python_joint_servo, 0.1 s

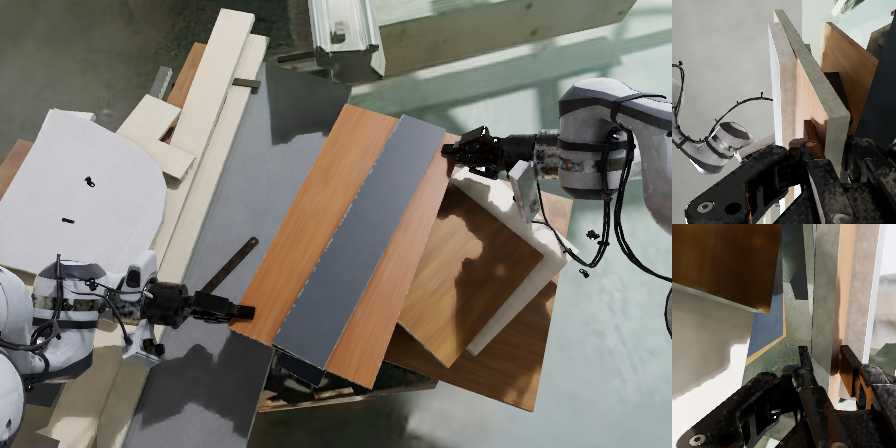R joints -31 34 19 -109 71 127 -43, 673 -300 84, 40 78 -49, 26 41 87, 26. L joints 9 31 1 -130 -67 85 70, 394 120 88, -23 -97 -6, 0 6 -100, 17. Camera 194 -11 913, 39 -5 -92, -12 -99 0
right.servo_j([-0.550, 0.592, 0.323, -1.902, 1.231, 2.223, -0.747])
right.gripper.move(0.026)
left.servo_j([0.164, 0.539, 0.012, -2.273, -1.173, 1.487, 1.216])
left.gripper.move(0.017)

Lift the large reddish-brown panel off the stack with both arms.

right.servo_j([-0.490, 0.636, 0.331, -1.834, 1.193, 2.257, -0.701])
right.gripper.move(0.000)
left.servo_j([0.186, 0.528, 0.029, -2.294, -1.166, 1.469, 1.228])
left.gripper.move(0.000)
